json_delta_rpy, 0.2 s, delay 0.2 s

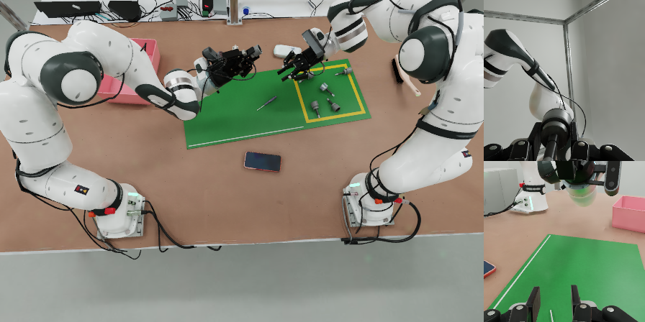R 476 -182 179, -37 86 -35, 92 40 2, 34. L 424 -46 366, 13 -83 54, -9 54 84, 32. Camera -174 26 1018, 31 -2 -95, -4 -100 1

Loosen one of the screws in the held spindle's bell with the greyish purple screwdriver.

{"right": {"position": {"x": 5.0, "y": -6.0, "z": -24.0}, "rotation": {"roll": -0.8, "pitch": -0.3, "yaw": 2.5}}, "left": {"grip": 0.00}}
